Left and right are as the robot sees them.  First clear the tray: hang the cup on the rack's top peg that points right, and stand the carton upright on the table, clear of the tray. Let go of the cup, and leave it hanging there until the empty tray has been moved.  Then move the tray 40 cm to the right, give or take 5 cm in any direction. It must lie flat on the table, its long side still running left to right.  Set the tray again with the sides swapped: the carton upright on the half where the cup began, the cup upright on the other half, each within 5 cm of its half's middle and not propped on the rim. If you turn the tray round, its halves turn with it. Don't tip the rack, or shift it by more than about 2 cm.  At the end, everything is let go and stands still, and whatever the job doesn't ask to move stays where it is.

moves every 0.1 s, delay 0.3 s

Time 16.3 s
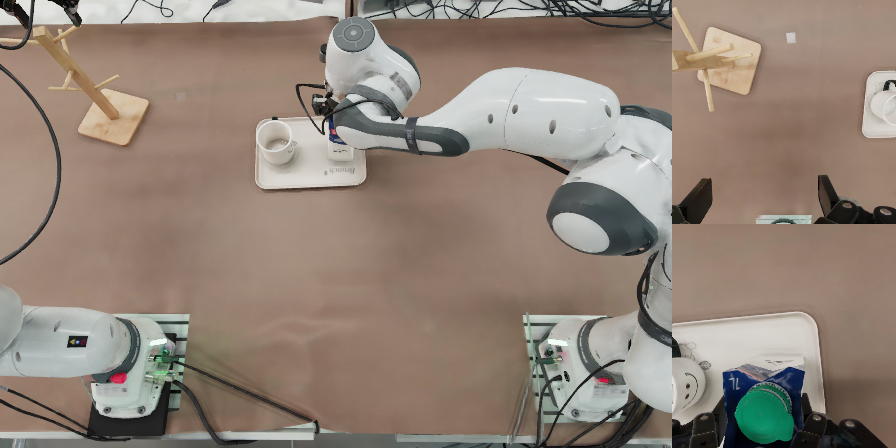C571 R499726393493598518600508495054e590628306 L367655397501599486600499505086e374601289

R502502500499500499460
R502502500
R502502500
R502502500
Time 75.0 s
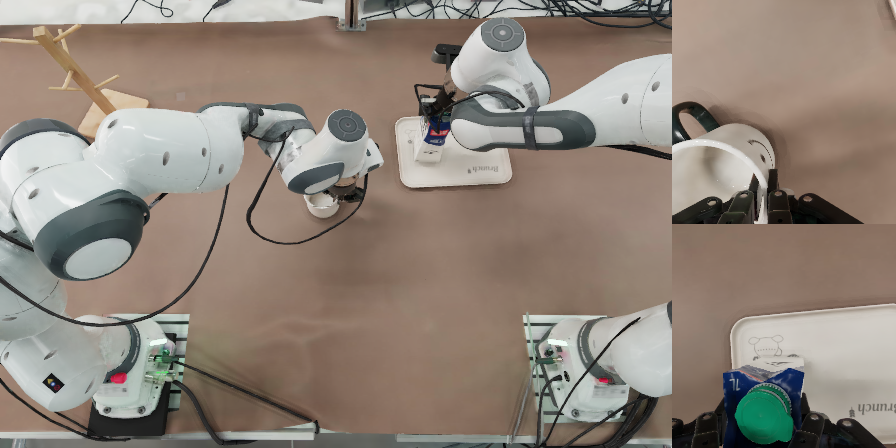C571 R559726392493598518600508496053e619603295 L497750349494600501594506466006e416617297

R501500500500500500532 L499501500500501501540
R501500500500500500532 L499501500500500501540
R500498501500500500526 L499501500500500501533
R497497504502500501513 L498502499500500501521
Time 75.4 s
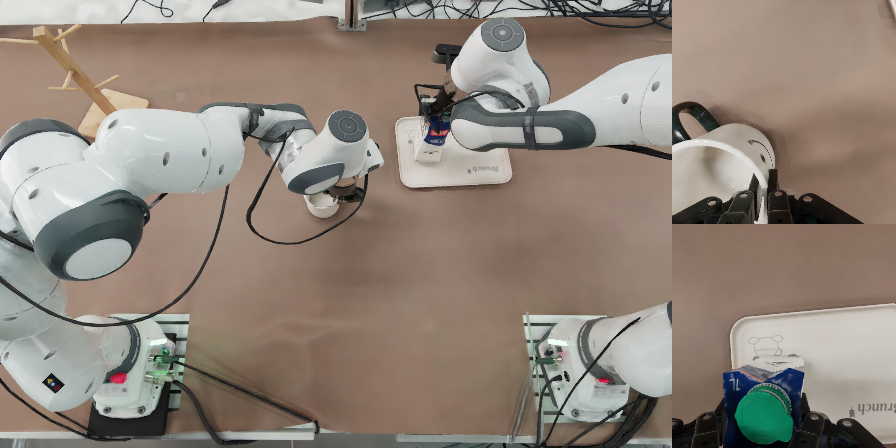C571 R559726392493598518600508496056e619603295 L497750349494600502594506466011e416617297

R496496504 L498502499500500501510
R495496504 L498502498
R495496504 L498502498
R495496504 L498502498
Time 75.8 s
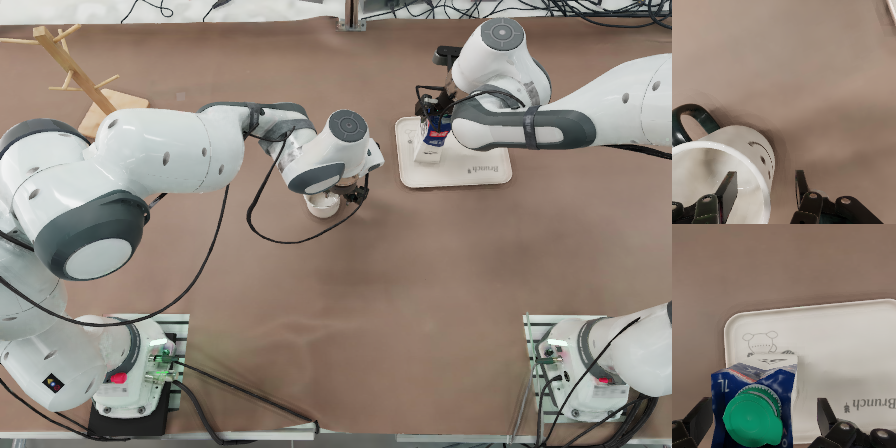C571 R561727391494599516600507495085e619603295 L497750349494600502594506466050e416617297

R495496504 L498502498
R495496504 L498502498
R495496504 L498502498
R495496504 L498501499
R496497503 L498501500
R497497502
R498492500 L498493500
R499487498 L498486500
